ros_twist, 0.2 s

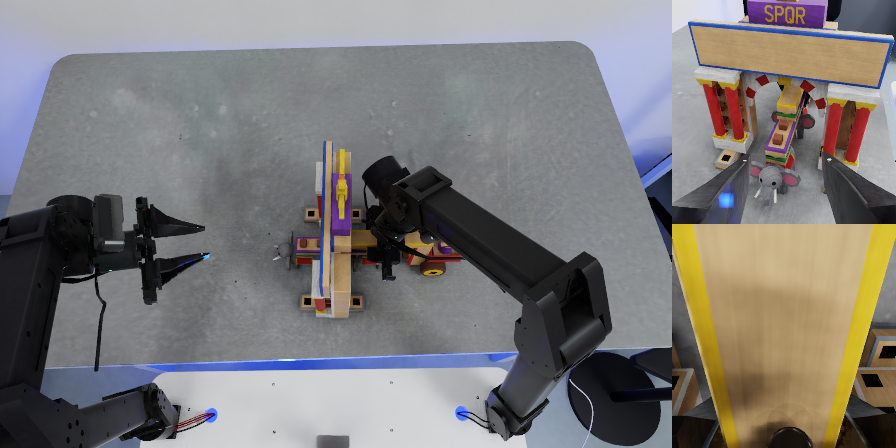R 299 -77 73, -1 26 -96, -100 2 1, 31. L 252 204 228, 23 -92 -32, -97 -24 0, 43. Camera 5 -8 847, 41 0 -91, -1 -100 0

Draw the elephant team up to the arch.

right_twist: {linear: {x: 0.000, y: 0.002, z: 0.002}, angular: {x: 0.01, y: 0.01, z: 0.01}}
right_gripper: {position: 0.000}
left_twist: {linear: {x: 0.000, y: 0.000, z: 0.000}, angular: {x: 0.00, y: 0.00, z: 0.00}}
left_gripper: {position: 0.044}
